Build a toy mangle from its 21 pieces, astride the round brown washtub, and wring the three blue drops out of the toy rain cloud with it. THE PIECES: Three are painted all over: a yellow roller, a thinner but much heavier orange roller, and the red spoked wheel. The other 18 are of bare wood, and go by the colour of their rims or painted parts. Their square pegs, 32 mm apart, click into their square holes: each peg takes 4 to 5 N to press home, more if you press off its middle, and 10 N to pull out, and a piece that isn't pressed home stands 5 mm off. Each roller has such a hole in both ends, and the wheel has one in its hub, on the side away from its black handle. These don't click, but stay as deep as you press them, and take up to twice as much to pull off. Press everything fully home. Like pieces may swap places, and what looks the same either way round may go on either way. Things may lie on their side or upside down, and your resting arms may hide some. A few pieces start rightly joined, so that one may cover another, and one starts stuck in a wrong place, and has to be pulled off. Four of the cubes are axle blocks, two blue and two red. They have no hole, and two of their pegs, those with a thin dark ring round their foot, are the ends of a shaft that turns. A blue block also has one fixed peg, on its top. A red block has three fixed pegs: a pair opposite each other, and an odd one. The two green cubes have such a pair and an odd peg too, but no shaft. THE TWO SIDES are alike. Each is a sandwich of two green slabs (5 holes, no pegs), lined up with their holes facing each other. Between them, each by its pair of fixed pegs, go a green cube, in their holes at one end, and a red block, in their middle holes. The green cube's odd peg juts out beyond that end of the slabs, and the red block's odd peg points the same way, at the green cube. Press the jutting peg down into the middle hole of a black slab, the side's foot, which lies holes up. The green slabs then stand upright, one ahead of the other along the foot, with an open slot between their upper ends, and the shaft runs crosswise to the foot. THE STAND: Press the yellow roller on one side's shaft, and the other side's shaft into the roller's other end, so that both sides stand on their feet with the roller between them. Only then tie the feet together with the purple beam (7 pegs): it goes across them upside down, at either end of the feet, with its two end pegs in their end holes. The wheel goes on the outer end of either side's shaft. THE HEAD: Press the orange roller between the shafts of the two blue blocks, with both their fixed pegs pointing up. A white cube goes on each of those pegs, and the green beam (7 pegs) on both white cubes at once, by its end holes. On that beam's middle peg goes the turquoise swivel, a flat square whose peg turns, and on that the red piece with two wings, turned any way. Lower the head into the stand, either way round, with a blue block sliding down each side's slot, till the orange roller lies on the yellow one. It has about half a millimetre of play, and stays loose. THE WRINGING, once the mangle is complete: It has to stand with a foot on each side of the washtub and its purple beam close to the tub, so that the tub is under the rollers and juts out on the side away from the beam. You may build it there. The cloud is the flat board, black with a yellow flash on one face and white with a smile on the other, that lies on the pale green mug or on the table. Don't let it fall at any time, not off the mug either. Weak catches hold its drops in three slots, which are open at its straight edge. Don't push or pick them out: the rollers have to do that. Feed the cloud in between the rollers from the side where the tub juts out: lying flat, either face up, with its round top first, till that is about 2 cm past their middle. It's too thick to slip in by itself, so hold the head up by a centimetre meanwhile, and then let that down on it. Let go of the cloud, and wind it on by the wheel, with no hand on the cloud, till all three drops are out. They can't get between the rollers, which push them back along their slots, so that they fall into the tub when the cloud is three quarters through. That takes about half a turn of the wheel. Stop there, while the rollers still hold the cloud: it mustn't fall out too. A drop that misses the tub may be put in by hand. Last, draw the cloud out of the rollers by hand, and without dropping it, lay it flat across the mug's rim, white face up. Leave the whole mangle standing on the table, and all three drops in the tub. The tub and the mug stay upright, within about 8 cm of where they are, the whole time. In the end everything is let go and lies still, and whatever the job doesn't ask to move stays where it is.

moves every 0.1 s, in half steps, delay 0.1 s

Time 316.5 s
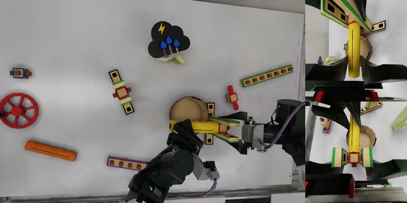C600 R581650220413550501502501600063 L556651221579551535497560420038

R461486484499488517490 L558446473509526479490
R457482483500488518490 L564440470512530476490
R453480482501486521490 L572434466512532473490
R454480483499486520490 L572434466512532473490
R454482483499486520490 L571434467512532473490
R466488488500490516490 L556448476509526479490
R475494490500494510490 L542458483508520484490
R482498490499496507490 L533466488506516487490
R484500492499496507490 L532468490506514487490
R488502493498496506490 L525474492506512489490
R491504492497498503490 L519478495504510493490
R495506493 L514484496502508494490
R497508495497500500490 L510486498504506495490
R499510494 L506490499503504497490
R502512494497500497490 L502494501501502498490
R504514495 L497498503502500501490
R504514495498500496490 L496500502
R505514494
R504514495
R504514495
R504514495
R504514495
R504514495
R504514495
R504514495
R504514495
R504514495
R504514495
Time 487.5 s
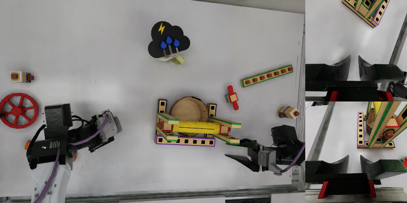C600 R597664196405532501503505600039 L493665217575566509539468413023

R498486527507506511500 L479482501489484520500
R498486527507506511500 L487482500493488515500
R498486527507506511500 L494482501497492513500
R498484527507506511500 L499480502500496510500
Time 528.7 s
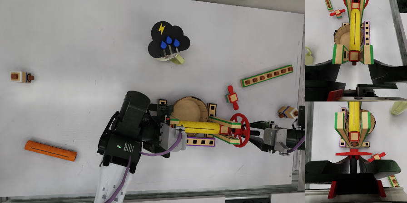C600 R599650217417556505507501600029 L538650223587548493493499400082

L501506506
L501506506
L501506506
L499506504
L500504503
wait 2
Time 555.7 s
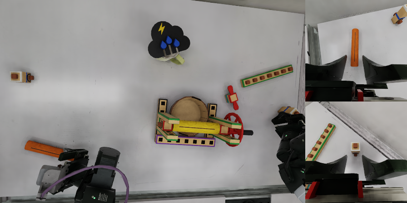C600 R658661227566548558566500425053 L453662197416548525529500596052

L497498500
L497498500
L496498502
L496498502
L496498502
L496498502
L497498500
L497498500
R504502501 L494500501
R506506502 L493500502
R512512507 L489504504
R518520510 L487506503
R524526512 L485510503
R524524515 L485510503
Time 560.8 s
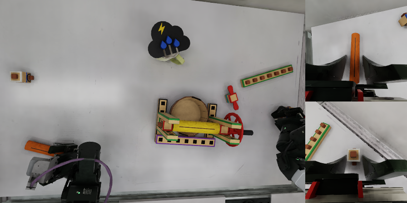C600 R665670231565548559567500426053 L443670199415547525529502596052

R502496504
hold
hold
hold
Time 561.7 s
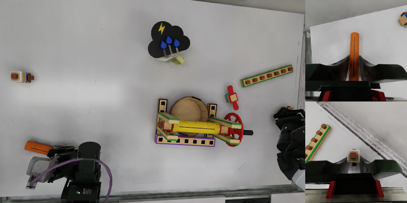C600 R665669232565547559567500426031 L443670199416547526530501596031

R500500500500500500489 L498500499500500500488
R500500500500500500489 L498500499500500500488
hold
hold
hold
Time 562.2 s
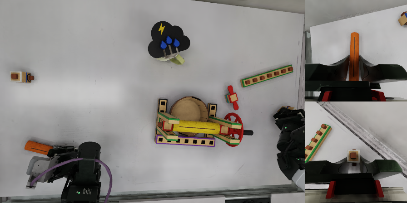C600 R665669232565547559567501426031 L443670199416547526530502595031

hold
R494490501 L499492504502502501490
R490480500500498500490 L501484508
R481470495500484500490 L505476519503514500490
R472458487500472500490 L508468528503524500490
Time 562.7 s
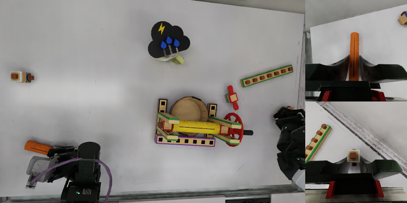C600 R665669232565547559567500426031 L443670199416548526531502595031

R455454476500458500490 L517458542504540501490
R442466460497448500490 L522452555506550502490
R431492449493442499490 L526452557507548504490
R427504448490438500490 L524456556509542505490
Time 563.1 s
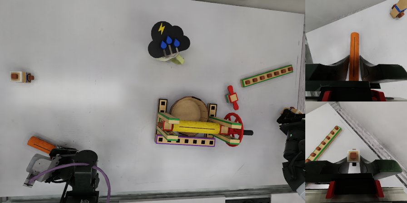C600 R660661231554545572579502439031 L446668201423551539547504588031

R422508449491436498490 L527458553510536503490
R423504452494436501490 L526462550512534505490
R421506451494434501490 L536458550513540503490
R419512447494434501490 L547452554516548503490
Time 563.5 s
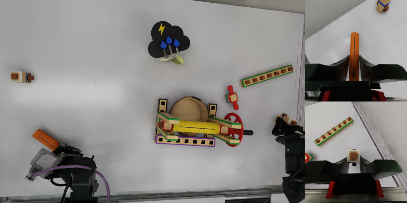C600 R651660224533545583593501463031 L449666205431552551562506578031

R418518443492432501490 L558450555517556501490
R414524440492432501490 L565448556518560500490
R413524439492432501490 L572452551518564500490
R410526436492432501490 L576454546517564498490
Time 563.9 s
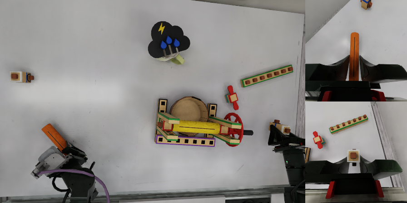C600 R643658219509545589600500490031 L454664207445553565578505562031

R408528435490430502490 L576454539518564497490
R410530434490430502490 L576452536520564498490
R408532432489430504490 L577452532520564498490
R405536427488430505490 L581454527520566498490
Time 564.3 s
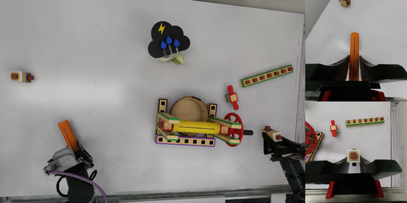C600 R634658213484545588598497519031 L463664207466554577593504538031

R412532431489438507490 L582456523518566497490
R423530437489446507490 L583458519517568496490
R430526443491452508490 L581462512517568496490
R435524447491456508490 L579462508515568497490
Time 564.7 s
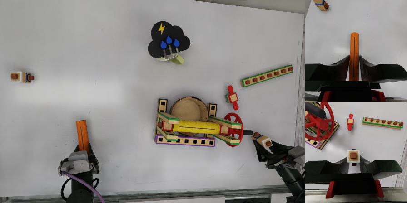C600 R625660207463547580590497544031 L472663207491554584600502510031

R431520446492452506490 L576462505517566496490
R431516446494452508490 L573460506517562496490
R432510450494454508490 L563460508518552497490
R437506456495456509490 L556460510518546497490
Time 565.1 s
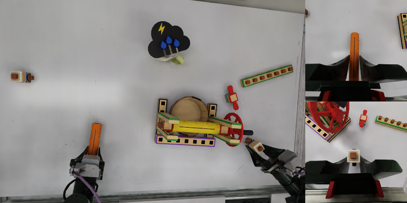C600 R619662202450549571581498559031 L479663204513555582599501484031

R441502462495460509490 L551460511519540495490
R447502464495464509490 L544458513519534495490
R450502464495470509490 L540456515519530495490
R453500466494472511490 L536456516519528495490
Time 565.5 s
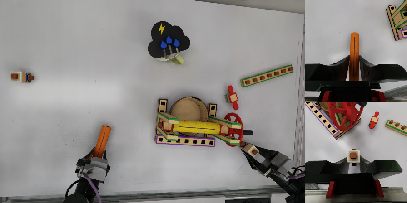C600 R615663199440549563571497570031 L484664202526556579595500469031

R454500468494474511490 L534456518519528495490
R460498470494476511490 L530456520519524495490
R469498475494484511490 L525454523519516495490
R475498480493490512490 L518454525518508494490
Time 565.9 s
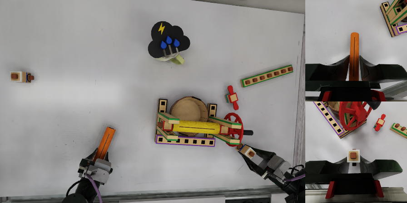C600 R612663197436550558566496575031 L486664201532556577592500462031

R478498482493494512490 L517454527518506494490
R478498482493494512490 L517454527518506494490
R478498482493494512490 L517454527521506494490
R478498482493492512490 L517454527521506494490
R478498482493492512490 L517454527521506494490
R477498481493492512490 L516454528521506494490
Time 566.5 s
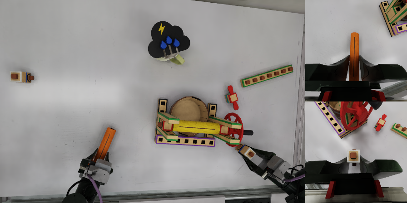C600 R612663197436550558565496576031 L486664201532556577592500461031

R477496481495492512490 L516452528521506494490
R477496481495492512490 L516454528519506495490
R477496481495492512490 L516454528519506495490
R476496483495492512490 L516454528519506495490
R476496483495492512490 L516454528519506495490
R477496481495492512490 L516454528519506495490
R477496481495492512490 L514456527518506494490
R477496481495492512490 L512458523517506496490
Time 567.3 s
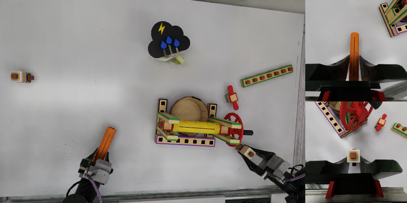C600 R612663197436550558565497576031 L486663202532554578592501461031

R476496483495492512490 L510466519512504495490
R477496481495492512490 L509470515510502498490
R477496481495492512490 L507472516510502498490
R477496481494492511490 L506474515508502496490
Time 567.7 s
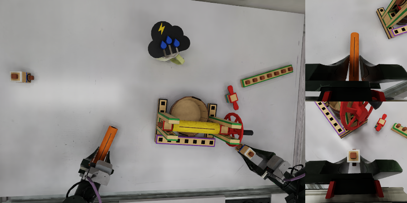C600 R612663197436550558565497576031 L487662202534552578591501460031

R477496481495492512490 L503474515508500496490
R477496481494492511490 L504476514507500498490
R477496481494492511490 L504476514507502498490
R477496481495492512490 L504476514507500498490
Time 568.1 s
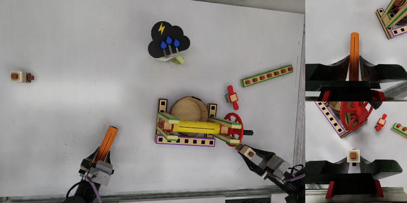C600 R612663197435550558565497576031 L487662203535551579591500459031

R477496481495494512490 L503476515507500498490
R478496482495494512490 L504476514507500498490
R476496483495492512490 L504476514507500498490
R478496482495492512490 L504476514507500498490
R477496481495492512490 L501476514507500498490
R477496481495492512490 L501476514507500498490
R477496481494492511490 L501476514507500498490
R477496481494492511490 L504476514507502498490
R456498469494476511490 L522478505507518498490
R436500458494458511490 L538480495507536498490
R418502448493444512490 L553482486507550498490
R410502439491436511490 L558484480506558499490
R408502435491434511490 L553488479504556501490
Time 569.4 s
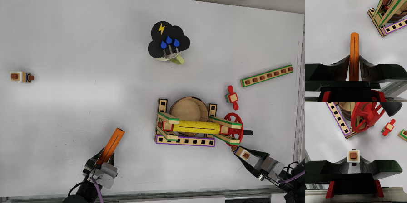C600 R606664195428551547553497585031 L492661201546550573585499447031

R408500435491434511490 L547490477504552501490
R410500436490436512490 L542492477503546500490
R413498436490438512490 L540494476503542500490
R414496440490446512490 L545496470500548500490
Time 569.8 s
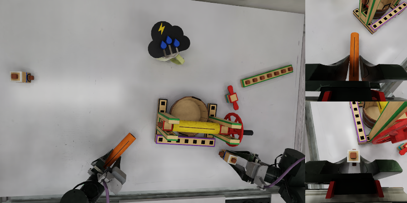C600 R595665190418552522524497597031 L498661199561549563571501430031

R418494443489456514490 L553498466500556500490
R424494448487472513490 L559500460498562499490
R430494456487484513490 L562502455498566499490
R433494465488494511490 L563502451498568496490
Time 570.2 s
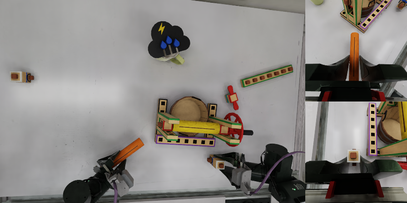C600 R584666186415552504502496600031 L504661196572550548555502416031

R435500465487500510490 L562502450498568496490
R437504466486502507490 L562504447497568495490
R438506475488504505490 L560504446495568493490
R443508482487506503490 L563506443495562493490
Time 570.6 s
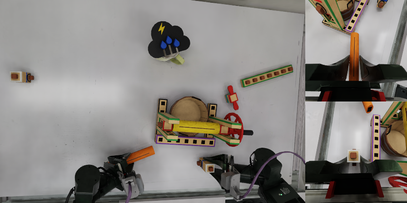C600 R574665184413549500498496600031 L512663193582551526528504404031

R446512484487506503490 L565506440494558492490
R459518484484508500490 L562506440491542492490
R468520482486506499490 L558504444489526491490
R482518480486506499490 L555504455489514491490
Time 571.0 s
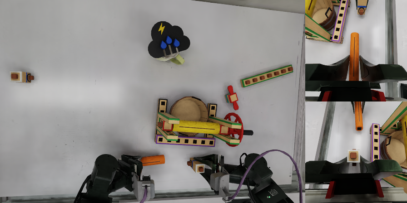C600 R565665184412548501499496600031 L521665188585552506503505400031

R489516478488504498490 L550508464489506494490
R496516476487502497490 L534516468487500497490
R500518474487500497490 L523522475486496501490
R503520471487500497490 L515524481485494503490
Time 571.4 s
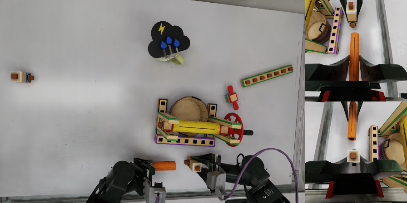C600 R563665185412547503501496600031 L530663184588548500496507400031

R503518471487500497490 L511526483486494504490
R503516471488500498490 L510526482486496504490
R504516470488498498490 L508526481486498504490
R504516470488498498490 L508526481488498505490
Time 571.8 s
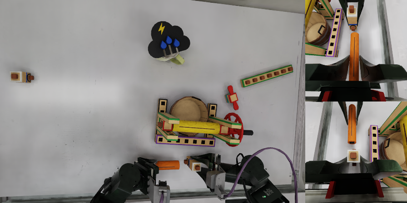C600 R562665186412547504502496600031 L533664185588547501498506400031

R505518468487498497490 L504524483488498505490
R505518468487498497490 L501522483489498504490
R505518468487498497490 L497522485489498504490
R505518468487498497490 L496522483491498505490
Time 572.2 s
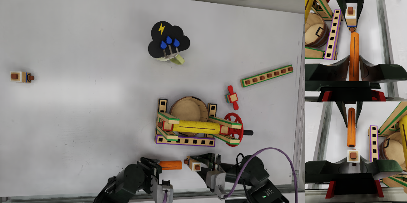C600 R562665186412547504502496600031 L535665184588547501498505400031

R505518468487498497490 L492522481489498507490
R504516470488498498490 L490522481489498507490
R503512477491498498490 L488522480488498505490
R501504486493498499490 L488522480488500505490
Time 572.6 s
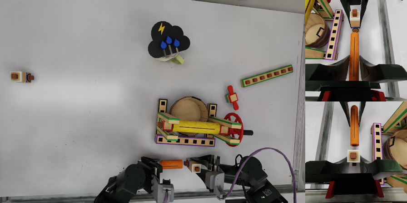C600 R563667183412548502502499600031 L536665185588547502499506400031

R499500492 L489522478488500505490
R501500493 L489522478489500507490
R501500493 L491520477489500507490
R501500493 L489520478489500507490
R499500492 L488520480488500505490
R501500493 L488520480488500505490
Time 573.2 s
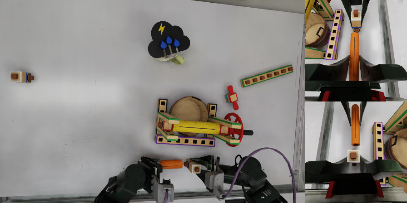C600 R563667183413549501502500600031 L536665185588547502499506400031

R499500494 L489520478488500505490
R499500494 L491520477488500505490
R499500494 L491520477488500505490
R499498494 L489520478489500504490
R499498494 L489520478489500504490
R499498494 L489520478491500505490
R498498496 L491520480488500505490
R498498496 L491520480489500507490
R497496497 L490518481491500505490
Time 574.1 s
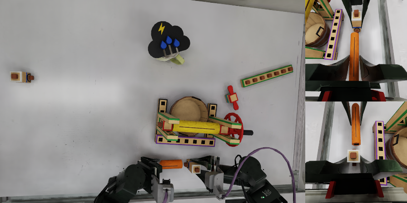C600 R563668182413549501502502600031 L536666185588547502499506400031

R497496497 L491518480491500505490
R497496497 L490518481489500504490
R497496497 L490518481489500504490
R497496497 L490518481489500504490
R497496497 L492518478489502504490
R497496497 L492520478488502505490
R497496497 L492518478491502505490
R497496500 L492516481491502505490
R497496500 L492516481491500505490
R499496502 L491516482491500505490
R499496502 L491516482491500505490
R499496502 L491516482491500505490
R499496502 L490516484491500505490
R497496503 L490516484491500505490
R497496503 L491516482491500505490
R497496503 L491516482491500505490
R497496503 L491516482491500505490
R497496503 L494518482491500505490
R497496503 L497522485491500505490
R497496503 L501526486491500505490
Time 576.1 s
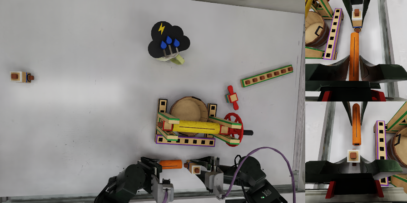C600 R563668182413549500501503600031 L536666184588547502499505400031

R497496503 L503528487492500504490
R497496503 L500524490493500505490
R497496503 L498520490
R497496503 L496516492
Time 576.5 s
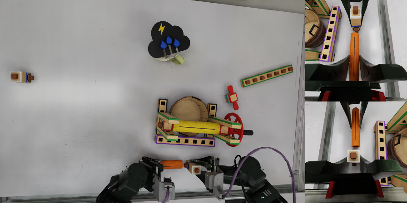C600 R563668181413549500501503600031 L537668184588548500498503400031

R499496504 L494514492
R499498504 L495514491495498503490
L493512489495498503490
L493514489495498503490
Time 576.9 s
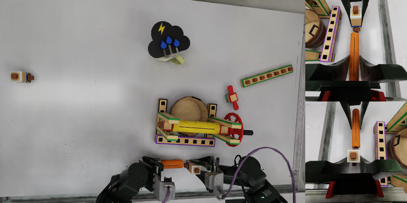C600 R563667182413549500501502600031 L537668184588548500499504400031

L492514488493500505490
L492514488493500505490
L492514488493500505490
L492514488493500505490
L492514488493500505490
L492514488493500505490
L493514486493500505490
L492514488493500505490
L493514489495500503490
L493512489495500503490
L493512489495500503490
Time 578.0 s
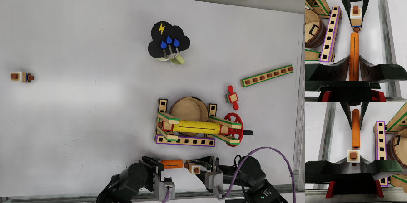C600 R563667182413549499501503600031 L537669184588548501499503400031

L495508491
L494508492
L495508493
L495508493
L495508491
L496508492
L495508491
L495508491
L495508493
L496508492
R502500501502502501490 L493512489493500505490
R503502505 L492516488492498506490
R503504505502504501490 L490516490493498505490
R505510504499506502490 L490514490493498505490
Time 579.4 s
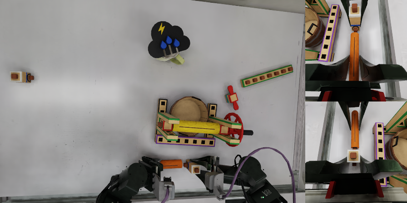C600 R563667182412548500501501600031 L537669184588548500499503400031

R503512503 L492514488493500505490
R501514498497506500490 L493512489493500505490
R502516494 L493512489493500505490
R503516490 L493512489493500505490
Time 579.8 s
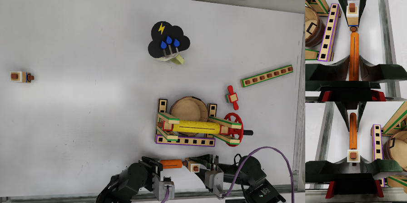C600 R561667184411546502502499600031 L537669183588548500499503400031

R506518489494504498490 L492512491493500505490
R509518486494504498490 L492512491493500505490
R510520485493504496490 L492512491493500505490
R511520483494502495490 L493512489493500505490
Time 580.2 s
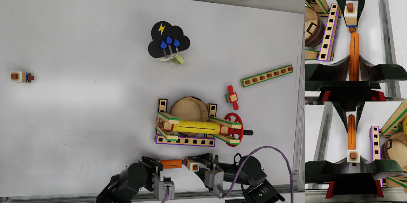C600 R561666185411545503502498600031 L537669183588548500499503400031

R512520482492502494490 L493512489493500505490
R512520482492502494490 L493512489493500505490
R512520482492502494490 L492512491493500505490
R512520482492502494490 L492512491493500505490
R512520482492502494490 L493512489493500505490
R511520483492502494490 L493512489493500505490
R510518485494502495490 L493512489493500505490
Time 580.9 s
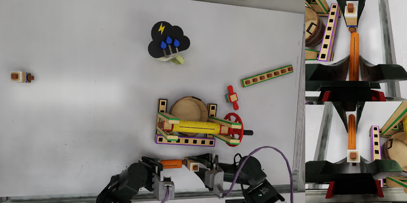C600 R561667185411545503502499600031 L537669183588548500499503400031

R506512492 L492512491493500505490
R504508495 L492512491493500505490
R503506497 L492512491493500505490
R503506497 L493512489493500505490
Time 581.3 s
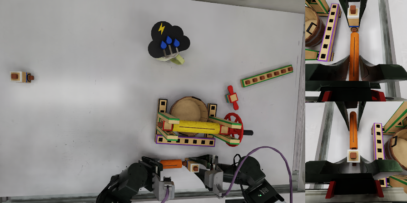C600 R562668183411546502502501600031 L537669183588548500499503400031

R503506497 L493512489493500505490
R503506497 L493512489493500505490
R504506498 L493512489493500505490
R503504500 L493512489493500505490
L492512491493498505490
L492512491493498505490
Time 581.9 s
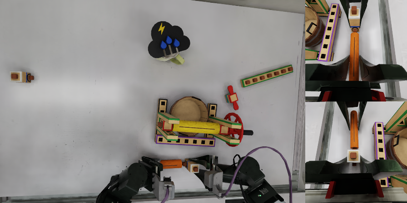C600 R562668183411546501502501600031 L537669183588548500499503400031

L492510491493500505490
L492512491495500503490
L492512491495500503490
L493512489493500505490
L495512488493500505490
L493510489493500505490
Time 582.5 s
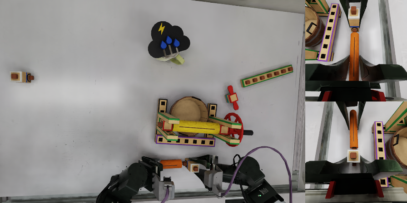C600 R562669183412547502503501600031 L537669183588548500499503400031

L492512491493500505490
R494500501 L492510491495500503490
R492502501500498500490 L493510489493500505490
R489502501 L493510489493500505490
R492500504 L493510489493500505490
R491498508500498500490 L492510491493498505490
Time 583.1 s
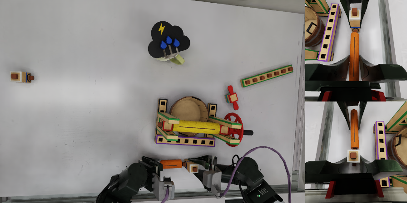C600 R562669182412547501503502600031 L537669183588548500499503400031

R491498508 L492510491493498505490
R488496508502496501490 L492510491493500505490
R488494508502496504490 L492512491495500503490
R485492509502496504490 L492510491495500503490
R485488509503496505490 L493510489493500505490
R484486510503494505490 L495512488493500505490
